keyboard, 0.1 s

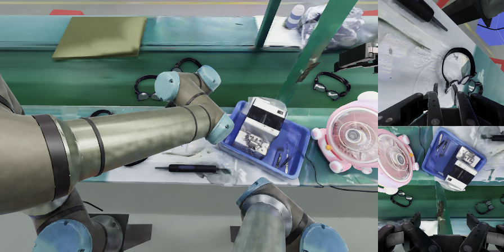R 377 318 315, 1 88 48, -100 0 2, 87. L -130 659 337, -61 78 -14, -73 -62 -29, 28. Camera 741, -1 89 46, 100 1 0

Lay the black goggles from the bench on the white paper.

L> a1 f4 s5 q1 x1
